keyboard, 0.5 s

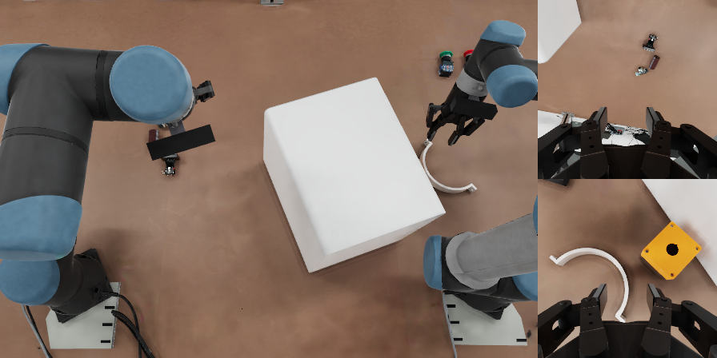R 452 884 456, -11 93 -35, -97 -2 24, 45. L -167 566 358, -17 87 47, -94 0 -33, 45. Camera 1029, 0 93 36, 100 0 0

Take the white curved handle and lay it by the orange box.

esc
